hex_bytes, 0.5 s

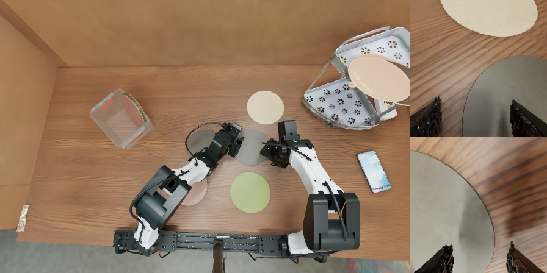R 195 914 177, -21 97 13, 77 24 -58, 42. L 71 914 258, 56 58 59, 79 -16 -59, 54. Camera 945, -6 96 27, 100 6 0

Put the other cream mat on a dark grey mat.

A2B6FE7078368D18278EBA697C89227D28908296C9
